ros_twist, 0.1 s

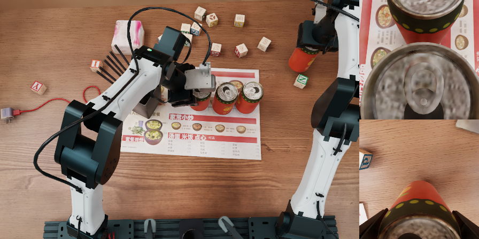R 511 -361 113, 19 -3 -98, -16 -99 0, 64. L 375 -21 89, 0 -54 -84, -100 3 -3, 63. Camera 28 32 888, 32 -1 -95, -2 -100 0

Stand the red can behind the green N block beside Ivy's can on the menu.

right_twist: {linear: {x: 0.001, y: -0.002, z: -0.008}, angular: {x: 0.00, y: 0.00, z: -0.04}}
right_gripper: {position: 0.050}
left_twist: {linear: {x: 0.000, y: 0.000, z: 0.000}, angular: {x: -0.01, y: -0.05, z: 0.01}}
left_gripper: {position: 0.050}
